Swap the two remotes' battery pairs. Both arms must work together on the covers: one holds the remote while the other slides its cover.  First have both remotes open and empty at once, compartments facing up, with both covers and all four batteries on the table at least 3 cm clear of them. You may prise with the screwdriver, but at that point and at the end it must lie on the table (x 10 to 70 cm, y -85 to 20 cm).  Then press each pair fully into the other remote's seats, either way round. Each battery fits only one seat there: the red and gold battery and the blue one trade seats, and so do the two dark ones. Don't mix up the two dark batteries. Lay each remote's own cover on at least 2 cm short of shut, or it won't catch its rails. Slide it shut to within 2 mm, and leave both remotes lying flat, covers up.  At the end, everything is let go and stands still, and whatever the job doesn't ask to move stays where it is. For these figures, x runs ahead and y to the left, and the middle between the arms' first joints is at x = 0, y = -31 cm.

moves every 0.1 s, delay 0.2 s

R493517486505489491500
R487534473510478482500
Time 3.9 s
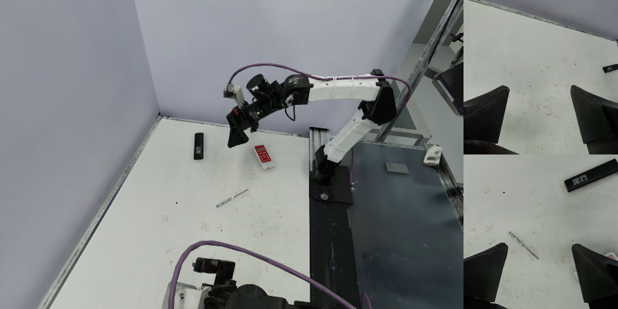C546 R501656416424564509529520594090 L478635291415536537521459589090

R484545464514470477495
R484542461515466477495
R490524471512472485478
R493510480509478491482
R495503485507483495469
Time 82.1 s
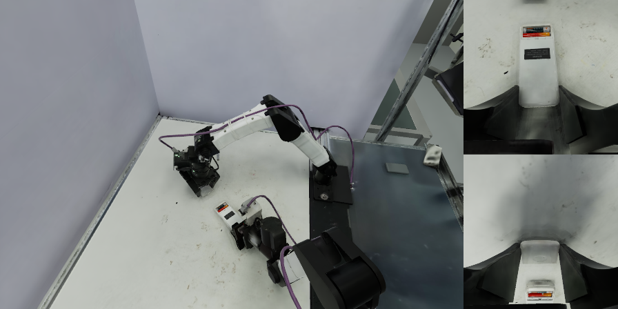C546 R474707399482595525577497564051 L506705361444536574580499561054

R500495498499500501517 L508531482487500495490
R500495498499500501515 L507531482487500495490
R501496497 L507531482487500495490
R501496497 L507531482487500495490
R501496497 L507531482487500495490
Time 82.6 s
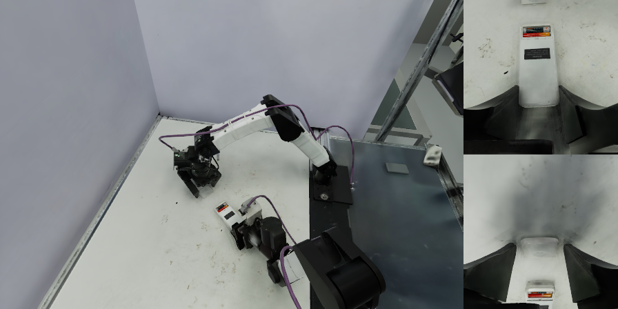C546 R474707399482595526577497564066 L506705361444536574580499561054

R501496498 L507531482487500495490
R500481498 L507531482487500495490
R500466499 L508531482487500495490
R490459518497506501500 L508531482487500495490
R477455536496512503500 L508531482487500495490
R471465559494519504500 L507531482487500495490
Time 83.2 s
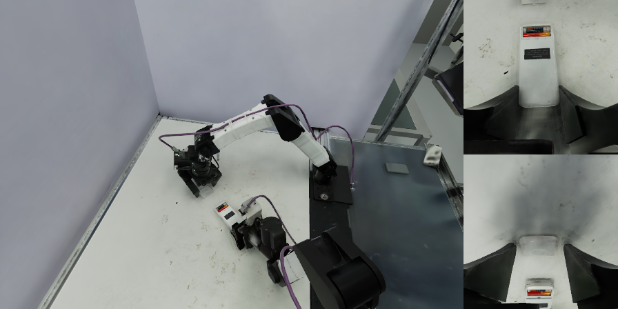C546 R474704399482595526577497564066 L506705361444536574580499561054

R474484573493523501500 L507531482487500495490
R486509576491524496500 L507531482487500495490
R493521572490522494500 L508532482487500495490
R500520567489521496500 L507531482487500495490
R501512567489521499500 L507531482487500495490
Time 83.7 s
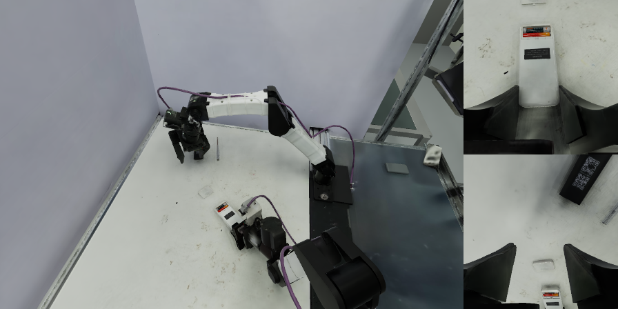C546 R461691429479593529591508540066 L506705361444536574580499561054

R506510568489522501500 L507531482487500495490
R510512569489522502500 L508531482487500495490
R514527545489516497500 L508531482487500495490
R513537521489509494500 L508531482487500495490
R506534498490503494500 L507531482487500495490
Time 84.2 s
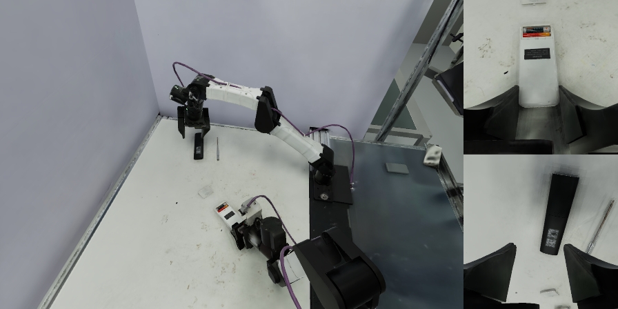C546 R462692463484594530599514509066 L506705361444536574580499561054

R501527483491499495500 L507531482487500495490
R498515483493499498500 L507531482487500495490
R497508486494499499500 L507531482487500495490
R497508487494499500500 L507531482487500495490
R497509488494499500500 L508531482487500495490
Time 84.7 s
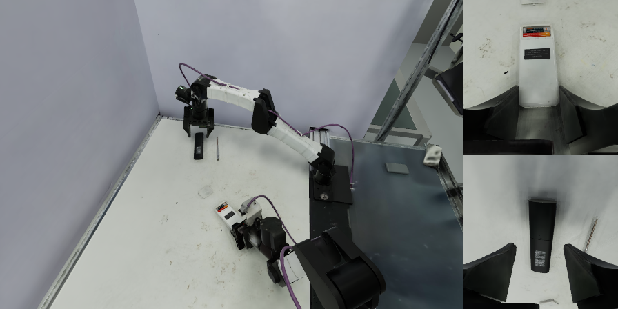C546 R464698463489596527599510507066 L506705361444536574580499561054

R498512487494499499500 L508531482487500495490
R499513487494499498500 L508531482487500495490
R499514487494499498500 L507531482487500495490
R499513487494499498500 L507531482487500495490
R499513487494499498500 L507531482487500495490
R499513488494499498500 L507531482487500495490
R498513488494499498500 L507531482487500495490
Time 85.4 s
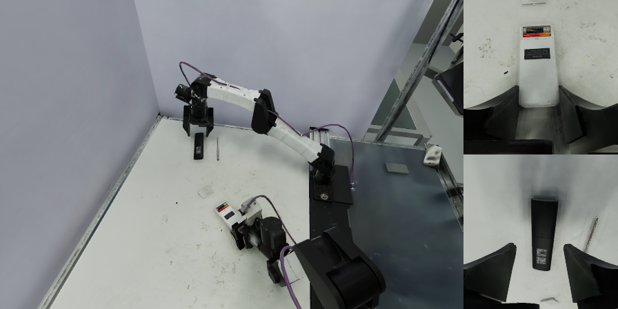C546 R464696463488596527599511507066 L506705361444536574580499561054

R498514488494499498500 L507531482487500495490
R498514488494499498500 L508531482487500495490
R499514488494499498500 L508531482487500495490
R499513487494499498500 L508531482487500495490
R498513488494499499500 L507531482487500495490
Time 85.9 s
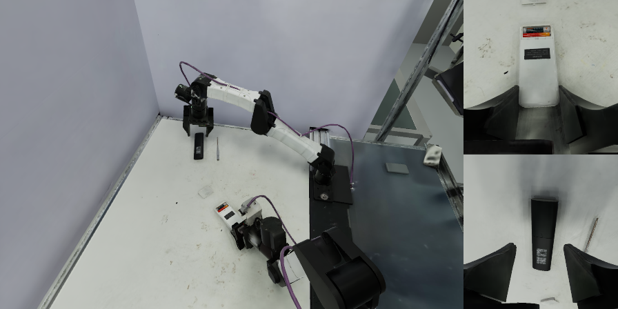C546 R464696463488596527599511507066 L506705361444536574580499561054

R498513488494499499500 L507531482487500495490
R498513488494499499500 L507531482487500495490
R498513488494499499500 L507531482487500495490
R498513488494499499500 L508531482487500495490
R498513488494499499500 L508531482487500495490
R499512489495500498500 L508531482487500495490
R500509491496500498500 L507531482487500495490
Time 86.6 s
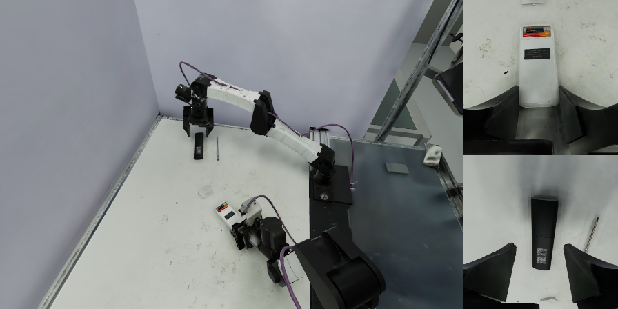C546 R463697463488596525599511507066 L506705361444536574580499561054

R500503494 L507531482487500495490
R499498498 L507531482487500495490
R499497500 L507531482487500495490
R499498500 L507531482487500495490
R499498500 L508531482487500495490
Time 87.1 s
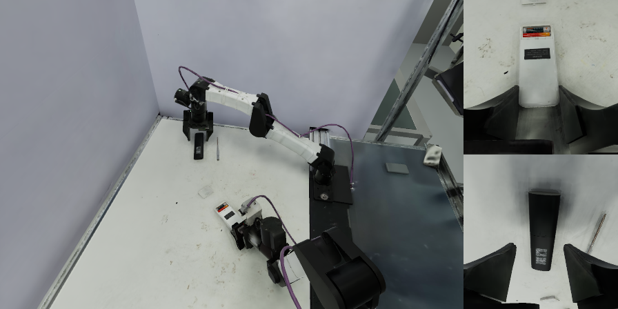C546 R464700460489597522599509507066 L506705361444536574580499561054

R499498500 L508531482487500495490
R499501500500500502495 L508531482487500495490
R498504500499499500495 L507531482487500495490
R498505499 L507531482487500495490
R499505500 L507531482487500495490
R499503500 L507531482487500495490
